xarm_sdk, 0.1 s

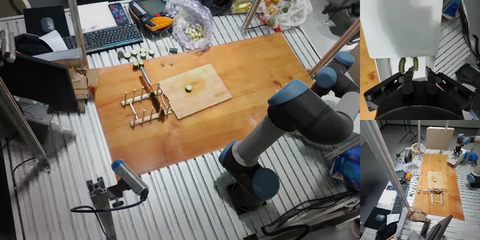R 271 -402 184, -20 15 -97, -78 57 25, 34. Camera -106 603 1348, 36 -29 -88, -35 -92 16
arm.set_servo_cartesian([271.3, -402.2, 184.5, 165.7, 0.1, -126.4])
arm.set_gripper_position(339)

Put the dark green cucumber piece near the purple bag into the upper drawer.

arm.set_servo_cartesian([272.5, -403.0, 207.9, 165.8, 0.1, -126.3])
arm.set_gripper_position(337)
